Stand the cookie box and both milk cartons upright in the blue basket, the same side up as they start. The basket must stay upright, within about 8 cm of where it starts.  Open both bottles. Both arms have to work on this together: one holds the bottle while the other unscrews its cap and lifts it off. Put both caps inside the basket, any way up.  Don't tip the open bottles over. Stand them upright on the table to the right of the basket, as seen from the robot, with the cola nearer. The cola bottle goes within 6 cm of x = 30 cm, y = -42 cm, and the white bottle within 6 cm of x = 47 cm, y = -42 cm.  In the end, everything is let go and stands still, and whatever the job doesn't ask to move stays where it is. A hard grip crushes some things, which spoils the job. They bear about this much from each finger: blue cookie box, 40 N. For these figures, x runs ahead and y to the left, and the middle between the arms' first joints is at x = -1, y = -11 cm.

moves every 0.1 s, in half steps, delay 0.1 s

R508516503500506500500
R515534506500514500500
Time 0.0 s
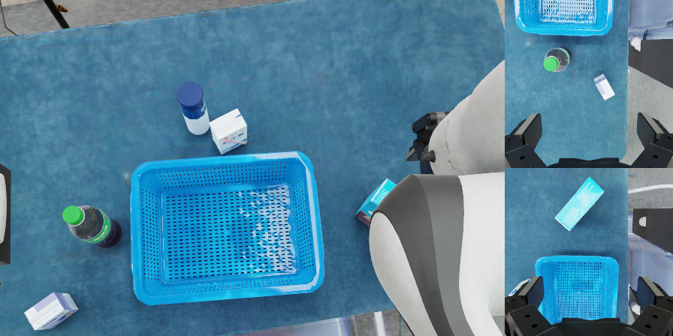C575 R550660281499600499508499400085e561574164 L422661265499600497512497401085e437574150

R532568515500528500500
R548602519498540500500
R561640523496550499500
R571664527494558499500
R571678527494564499500
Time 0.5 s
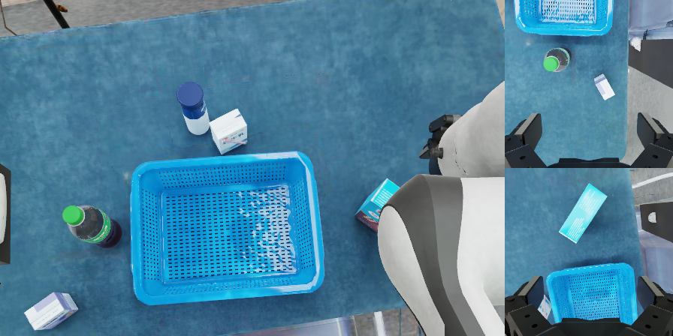C575 R556671284499600503490503401085e559572169 L422661265499600497512497401085e437574150

R567686526492566499500
R556688520492566499500
R544692517492566499500
R529682510492554499500
R518674505494542499500
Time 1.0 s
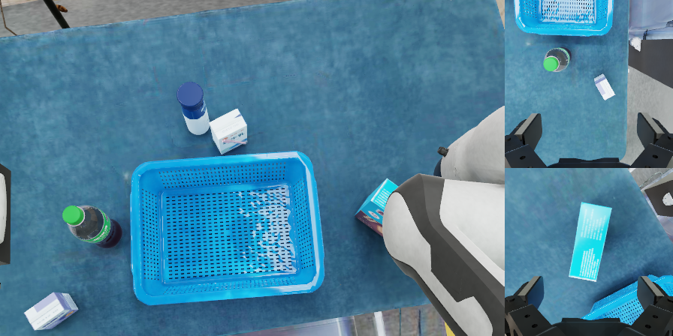C575 R568705289500600503448502414085e558567199 L422661265499600497512497401085e437574150

R506640501494526499500
R500610500494514499500
R498568502496508499500
R499536508
R499516510
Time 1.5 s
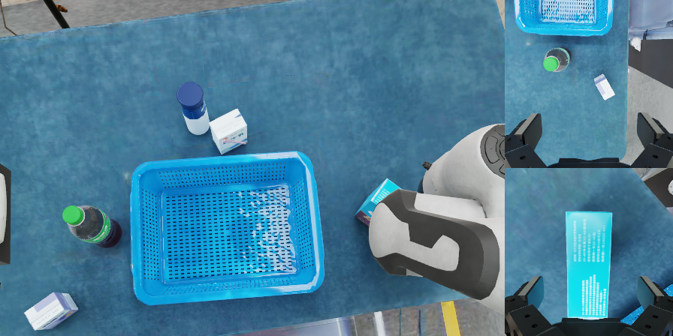C575 R568723288500600500440500420085e560569222 L422661265499600497512497401085e437574150

R499506508
R497506504
R498508502
R498508500
R500508500
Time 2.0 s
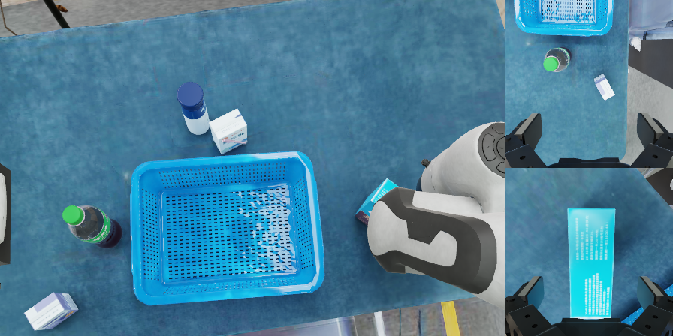C575 R568724289500600501439501421085e560570223 L422661265499600497512497401085e437574150

R502508500
R502506502
R502504502
hold
hold
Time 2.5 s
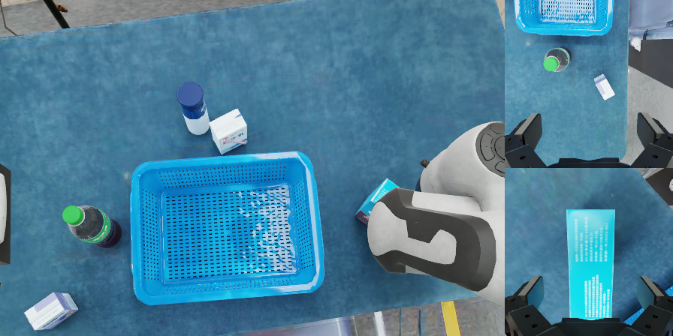C575 R568725289500600500439500421085e561570225 L422661265499600497512497401085e437574150

hold
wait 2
R500518498 L502518512500502500500
R501538496 L504534525500504500500
R501568496 L511572552500510498477
R499592494 L516610573500514498477
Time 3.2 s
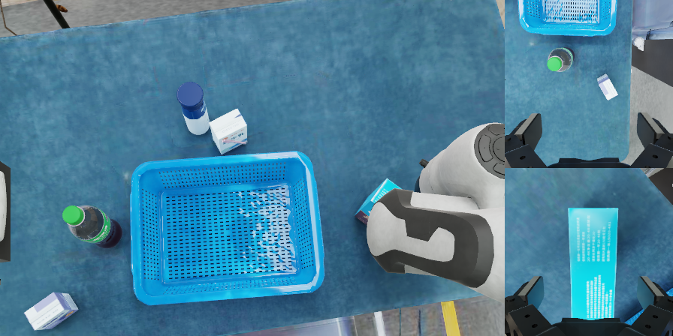C575 R568727290500600501439501421085e561572229 L422662268498600500512500401085e437573154

R501592494 L522652588498520498477
R503584496 L523680592494522497491
R504556503 L521692576492522497500
R505530507 L516694557492520497500
R505508507 L512660532494514497500
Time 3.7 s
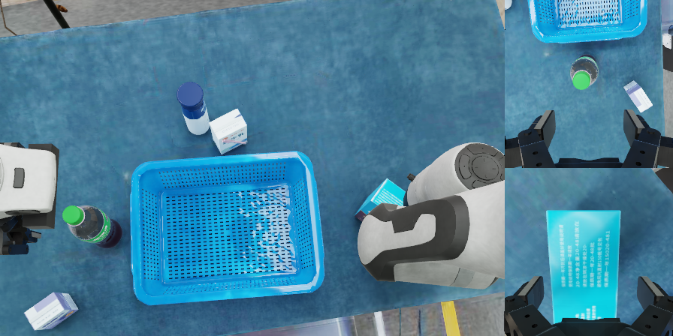C575 R568741288500600500439500421085e563579242 L425689283499600502500502400062e434567177

R505496507 L506626513494508497500
R505492505 L506574503496504497500
R504492503 L504536499
R504494501500500500460 L504512499
R504494499500500500460 L504502501
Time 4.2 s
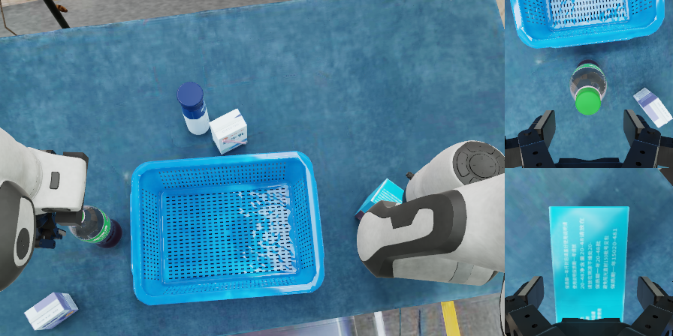C575 R568742289500600500439500421085e563580244 L426704284499600500498500400062e432566195

R504494499500500500460 L504502499
R504494499500500500475 L504502499
R504494499500500500490 L504502499
R503496496 L504502499
R503496496
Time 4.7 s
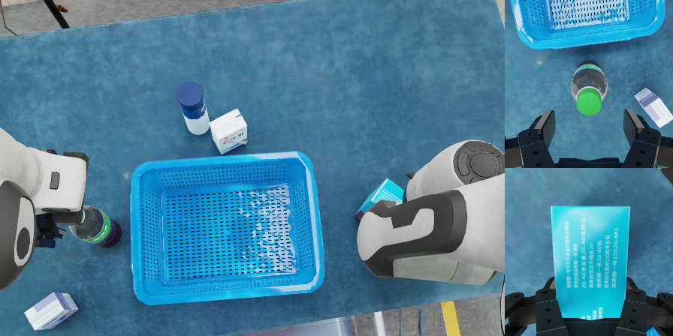C575 R568741289500600500439500421045e563580244 L426704285500600500497500400062e432566195

R503496496
R503496496
R501496496
R498496498
R498496498
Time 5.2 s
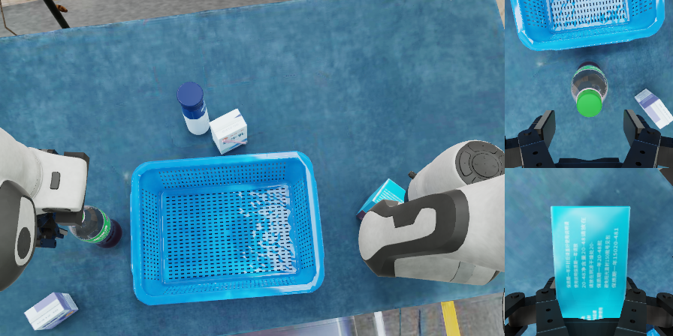C575 R569741289500600500438500421044e563579244 L426704285500600500497500400062e432566195

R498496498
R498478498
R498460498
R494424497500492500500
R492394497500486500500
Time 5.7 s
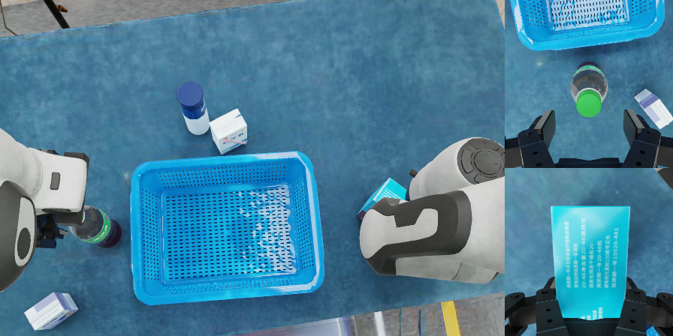C575 R569738289500600499439499421045e562577238 L426704284500600500497500400062e432566195

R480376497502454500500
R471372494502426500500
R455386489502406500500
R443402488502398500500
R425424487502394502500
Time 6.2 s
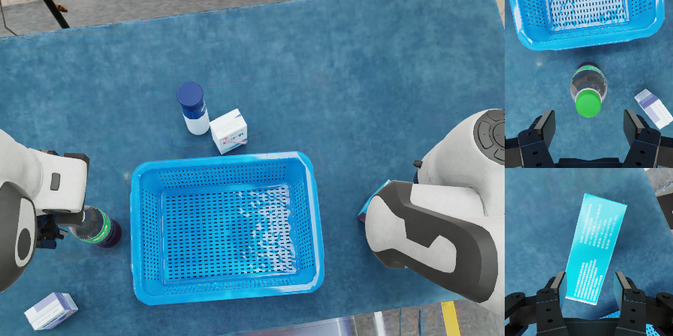C575 R565716290501600499478500402044e559568217 L426704284500600500497500400062e432566195

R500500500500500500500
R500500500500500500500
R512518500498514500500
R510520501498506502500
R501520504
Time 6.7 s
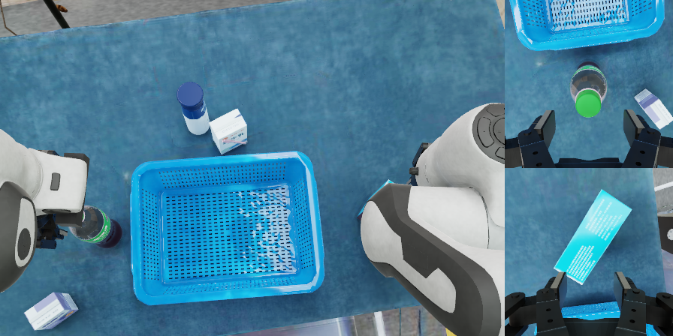C575 R564710289502600501493501400044e557566207 L426704284500600500497500400062e432566195

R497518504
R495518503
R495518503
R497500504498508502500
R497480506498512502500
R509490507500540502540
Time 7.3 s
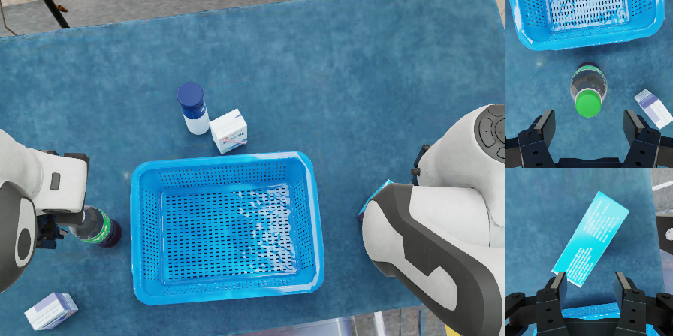C575 R564711289502600500492500400044e557566208 L426704284500600500497500400062e432566195

R521504507500564502540
R530548504501582504540
R534592505501590506528
R523606505499568506516
R512608504497546506500
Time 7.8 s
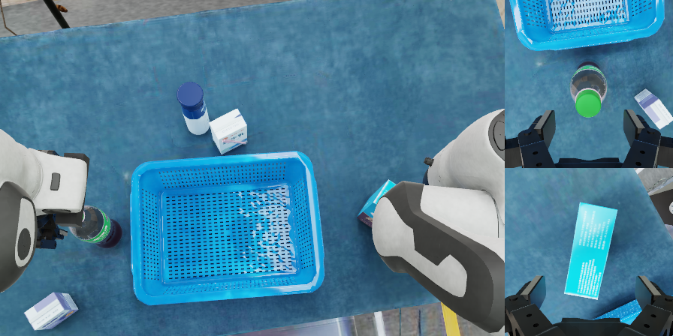C575 R569717289501600501450501413085e559567214 L426704284500600500497500400062e432566195

R501576506497524504500
R498542514500514502500
R499514520502508500500
R501498522
R501492522
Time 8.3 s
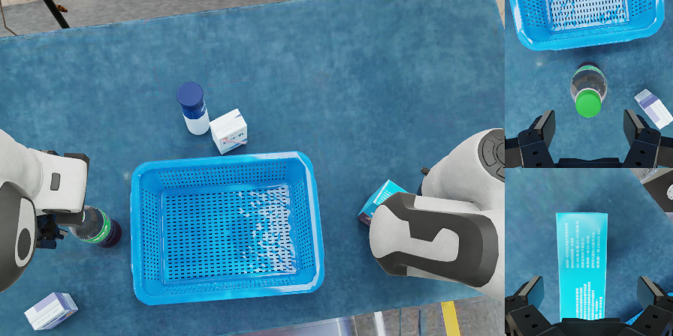C575 R569727287499600498442498418085e562571227 L426704284500600500497500400062e432566195

R499494518
R498496514
R499498508
R497500504
hold
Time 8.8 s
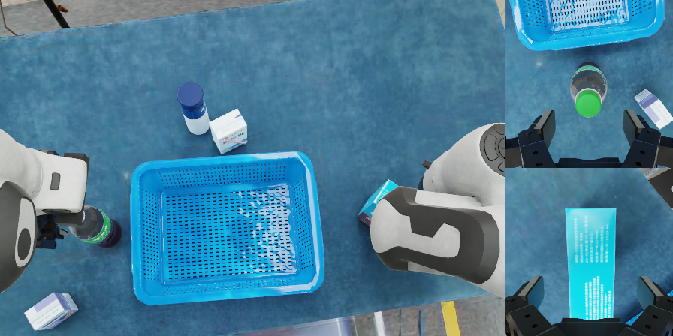C575 R570726289500600500441500419085e562571227 L426704284500600500497500400062e432566195

hold
hold
hold
hold
hold
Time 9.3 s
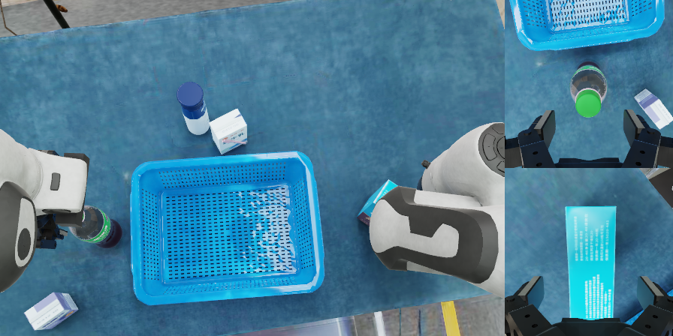C575 R569726289500600500441500419085e562571227 L426704284500600500497500400062e432566195

hold
R501520496
R501540494498496500500
R501568494
R501590496
R500590498
R500582502
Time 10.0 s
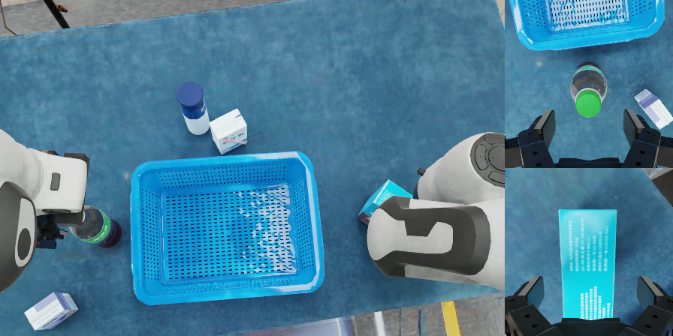C575 R569734288500600500442500419085e563574234 L426704284500600500497500400062e432566195

R501556508
R501530510
R500510512
R501498510
R501494508502500500460
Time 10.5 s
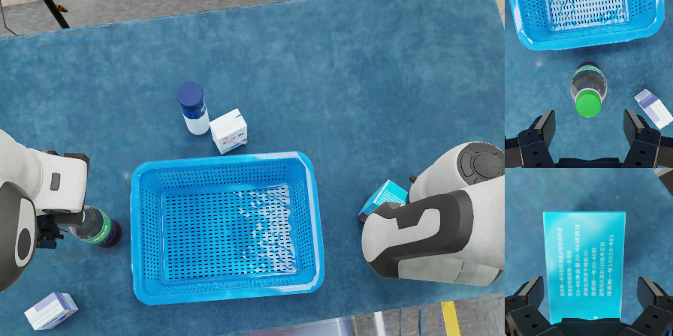C575 R569743288500600498442498418085e565580245 L426704284500600500497500400062e432566195

R499494506502500500460
R499494504502500500460
R500496502502500500474
R500496500502500500489
hold
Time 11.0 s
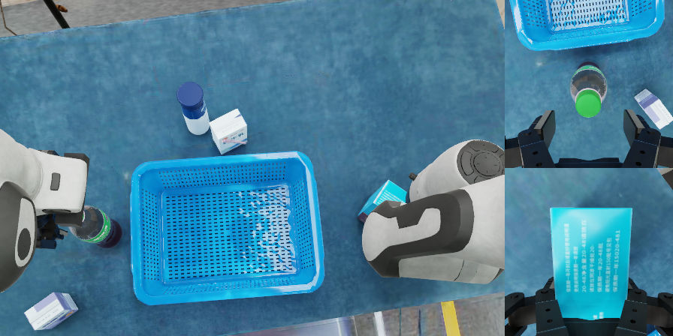C575 R569743289500600499442499418044e565580245 L426704284500600500497500400062e432566195

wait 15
R500478498
R500460498
R498422498500494500500
R495388495500490500500
R483364491500458500500
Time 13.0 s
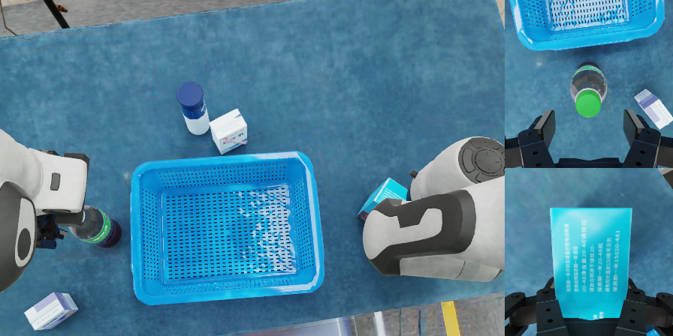C575 R569738290500600498443499418044e563577239 L426704284500600500497500400062e432566195

R476352486502426500500
R462360480502404500500
R451376475502396500500
R433398472500394502500
R417414474500392502500
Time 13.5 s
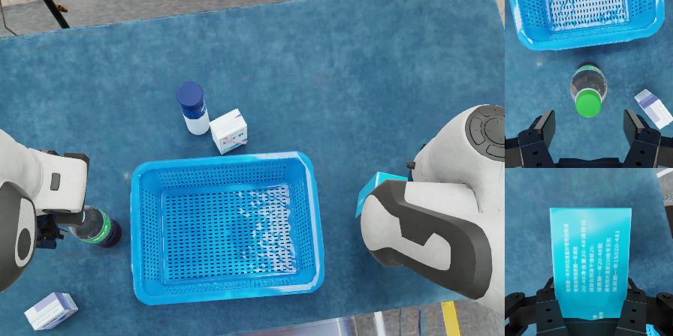C575 R563716291501600499494499400044e558568218 L426704284500600500497500400062e432566195

R395434475499392504500
R378446478499390504500
R366458478497390504500
R359466480497390504500
R357470481497390504500
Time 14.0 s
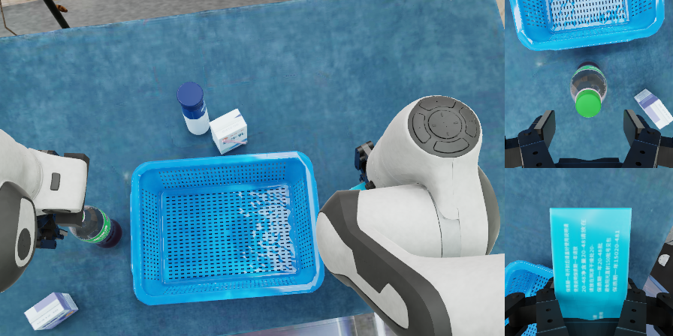C575 R545708290502600500553499415044e554566206 L426704284500600500497500400062e432566195

R356470487497390504500
R356468491497390504500
R355470493495390503500
R379492497495396503500
R401518498493400503500
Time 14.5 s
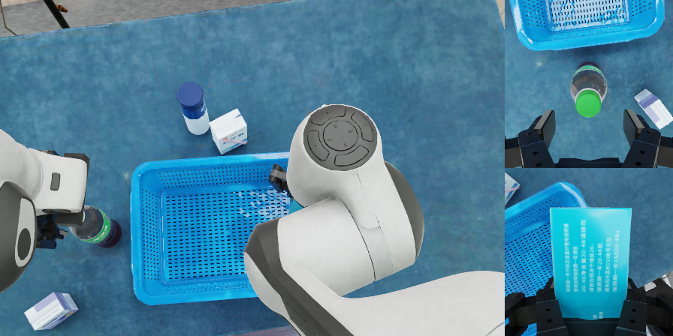C575 R517704288502600503597499476044e551566206 L426704284500600500497500400062e432566195

R439542499492428503500
R465560503492454501500
R483548506494476501500
R489532506496486501500
R491512509498490502500
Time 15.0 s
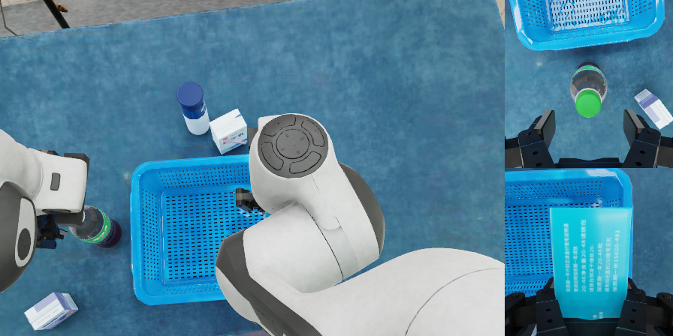C575 R510711287501600500600499504044e549567212 L426704284500600500497500400062e432566195

R492500511500492502500
R495494509500492502500
R497494508500492502500
R497496506498494502500
hold
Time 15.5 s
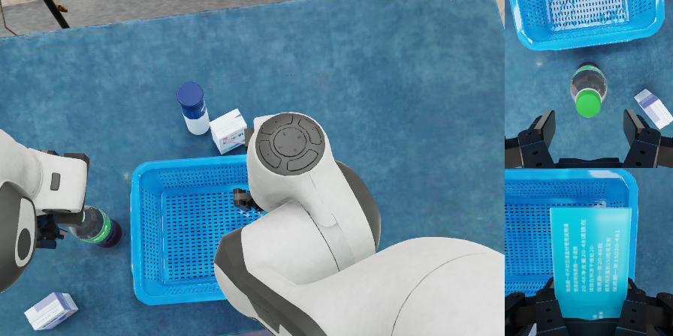C575 R509711288501600501600499507044e548568214 L426704284500600500497500400062e432566195

hold
hold
hold
hold
hold
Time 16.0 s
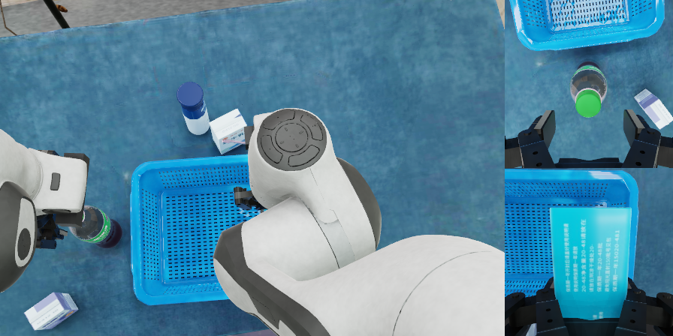C575 R509711288501600500600499508044e548568214 L426704284500600500497500400062e432566195

hold
hold
hold
hold
hold
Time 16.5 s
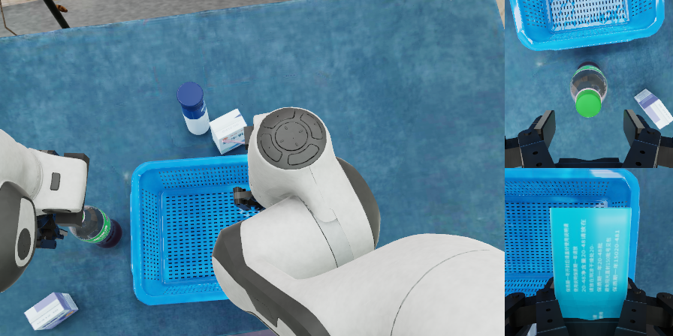C575 R509711288500600499600500508044e548569217 L426704285500600500497500400062e432567197

hold
R502522502 L500516500
R501542506 L500532502
R501578506 L500558502
R499608506 L500578498
R501630506 L499580496
R499638504 L499572492
R499620506 L499548494
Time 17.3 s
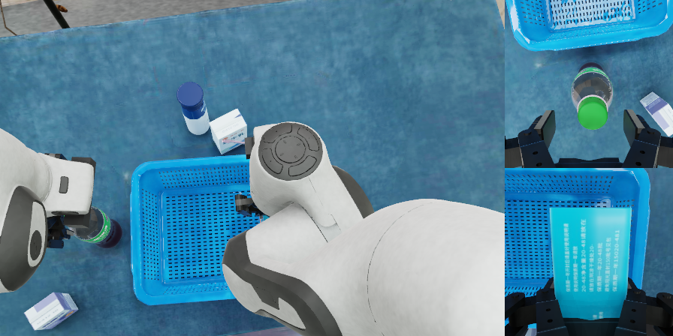C575 R509727287500600499600500509044e545573229 L426715285500600500497500400062e432568204

R497598508 L499524496
R493570509 L498506498
R491548509507502497500
R491524507507502497500 L500496502
R493510505507502497500 L500496500
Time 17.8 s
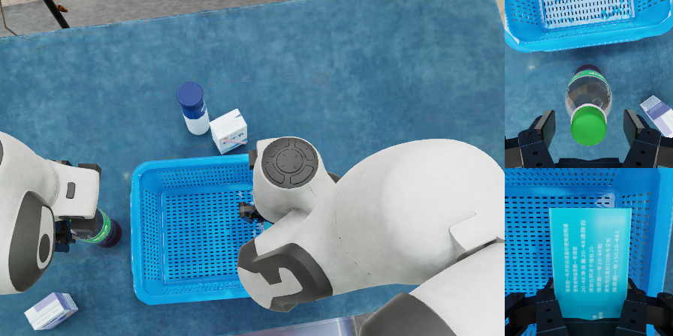C575 R510741288500600497600500508043e540582244 L426718285500600499497499400062e431569209

R497510506506500499529 L500496500502500500460
R497510506506500499529 L498496500500500500460
R497510506506500499529 L498496498500500500460
R497510504504500499516 L498496498500500500460
R496508497 L498496498500500500467
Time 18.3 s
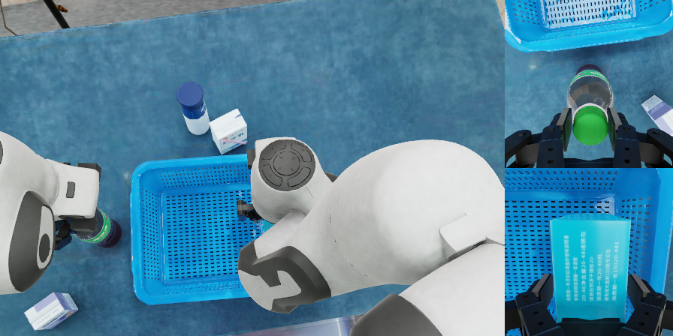C575 R510741289501600500600499508072e539582244 L426718285500600500497500400028e431569209

R497506495 L499498496500500500472
R499502496 L499498496500500500472
L499498496500500500472
L499498496
R502496500 L499498496
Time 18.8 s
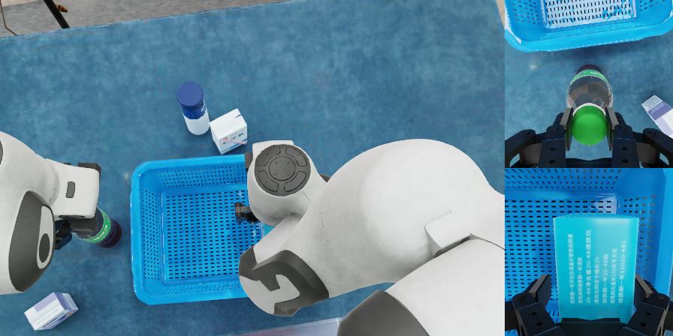C575 R509743288501600500600499508072e538582244 L426718285500600500497500400028e431569209

R502496500 L499498496
L498498498
R502474500 L501498496
R502452500 L500498498
R504404501500510500513 L501498496
R508360497498520500513 L500498498
R547340499494550501513 L500476498
R585336498492574501500 L500456498
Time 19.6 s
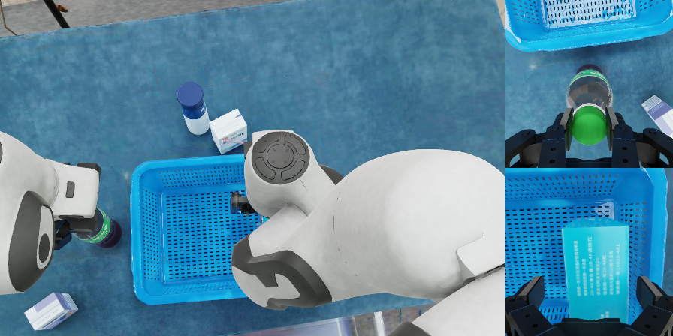C575 R508731292501600499600499497085e543577236 L426718285500600500497500400028e431569207

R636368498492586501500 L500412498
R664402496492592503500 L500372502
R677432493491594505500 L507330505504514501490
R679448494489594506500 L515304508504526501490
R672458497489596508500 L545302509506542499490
